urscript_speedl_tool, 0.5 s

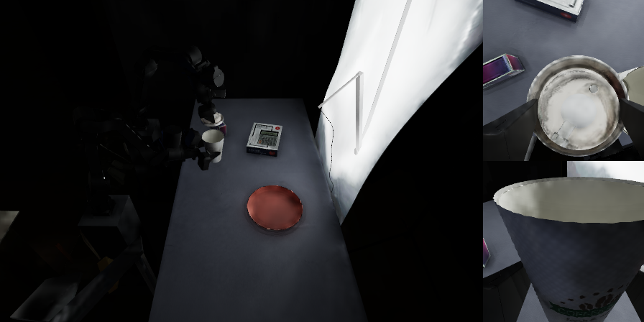R -116 743 847, 84 27 47, 48 1 -88, 69. L -121 645 931, 25 97 3, 15 -1 -99, 66. Camera 849, 0 69 72, 100 1 0

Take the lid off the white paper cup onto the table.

speedl(in_tool([0.046, 0.128, 0.095, -0.24, 0.00, 0.07]), a=5) # right
rq_move(57) # right
speedl(in_tool([0.000, 0.000, 0.000, 0.00, 0.00, 0.00]), a=5) # left
rq_move(65) # left
